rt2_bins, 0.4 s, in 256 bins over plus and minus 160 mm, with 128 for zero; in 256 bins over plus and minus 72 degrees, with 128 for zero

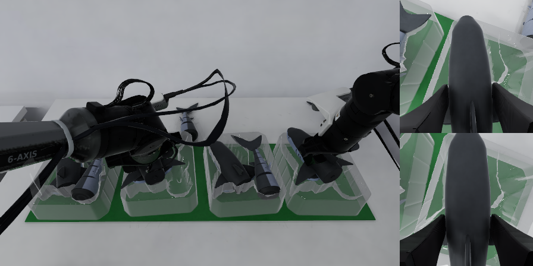R 358 -239 94, 27 0 -96, 29 -95 8, 50. L 358 136 92, 48 15 -87, 41 -91 7, 50. Camera 7 26 507, 72 -1 -70, -1 -100 0

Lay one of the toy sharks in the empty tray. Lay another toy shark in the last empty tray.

0 128 128 105 128 128 128 148 129 128 109 128 127 128 147
